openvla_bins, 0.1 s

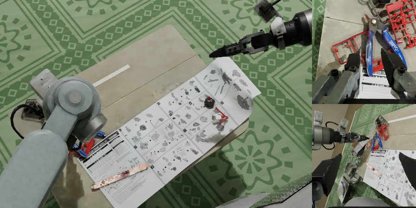R 122 -103 868, -94 26 23, 21 -10 97, 77. L -204 72 959, -22 24 94, 72 -61 33, 27. Camera 950, 0 -45 -89

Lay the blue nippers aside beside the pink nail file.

128 128 128 128 128 128 211 127 131 134 126 127 128 71
